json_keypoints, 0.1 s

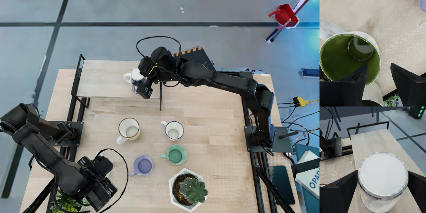R 208 109 256, 23 80 -55, 96 -29 -1, 69. L -193 255 108, 1 1 -100, -64 -77 -2, 35. Camera -171 5 899, 36 2 -93, 3 -100 -1
{"right": {"points": [179.8, 13.0, 322.2, 165.6, 122.0, 256.9, 250.4, 96.4, 255.7]}, "left": {"points": [-193.8, 253.8, 228.4, -210.3, 234.2, 107.9, -174.8, 276.5, 108.8]}}

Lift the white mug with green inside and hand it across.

{"right": {"points": [179.1, 12.8, 314.2, 185.3, 116.0, 248.6, 231.3, 101.6, 248.1]}, "left": {"points": [-194.1, 253.5, 215.8, -210.5, 233.8, 95.3, -174.8, 276.7, 96.4]}}
